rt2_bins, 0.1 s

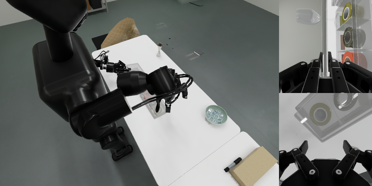R 417 -174 84, 11 -7 -99, 59 81 1, 87. L 330 201 107, 87 -46 -20, -22 1 -97, 12. Camera 49 -468 846, 28 50 -82, 88 -48 0

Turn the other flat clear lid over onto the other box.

0 128 128 128 128 128 128 0 128 129 123 126 128 127 255
